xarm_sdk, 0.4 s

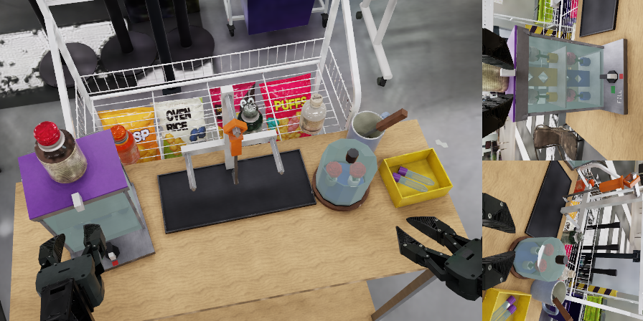R 412 -274 260, 79 38 -49, 43 -90 0, 26. L 473 307 328, 82 14 -55, -18 98 -1, 35. Camera 152 77 1088, 47 -8 -88, -17 -99 0
right.set_servo_cartesian([411.5, -274.0, 259.5, -179.5, -60.6, 25.1])
right.set_gripper_position(237)
left.set_servo_cartesian([472.6, 307.1, 327.7, -178.9, 56.5, -169.0])
left.set_gripper_position(319)

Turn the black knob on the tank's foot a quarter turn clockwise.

right.set_servo_cartesian([411.4, -273.7, 259.4, -179.5, -60.6, 25.1])
right.set_gripper_position(233)
left.set_servo_cartesian([443.0, 301.8, 269.4, -179.5, 52.2, -169.3])
left.set_gripper_position(310)
